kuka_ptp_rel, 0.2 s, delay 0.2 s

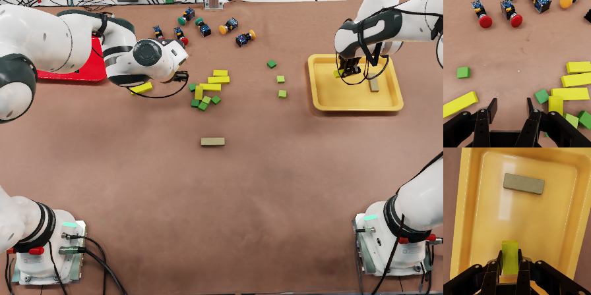R joints 15 17 -9 -129 4 149 84, 545 -473 69, 1 -3 -100, -99 -16 -1, 27. L joints -46 23 11 -125 48 166 -76, 523 162 83, 44 -4 -90, -10 -99 0, 53. Camera -179 -14 1016, 41 0 -91, -2 -100 -1

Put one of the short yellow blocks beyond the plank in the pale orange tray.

R: PTP_REL {A1 -1.63, A2 0.66, A3 -0.25, A4 0.53, A5 1.02, A6 -0.19, A7 -0.97}
R: GRIP(0.0)
L: PTP_REL {A1 -1.87, A2 0.64, A3 0.01, A4 1.16, A5 0.73, A6 -1.28, A7 -2.22}
L: GRIP(52.5)
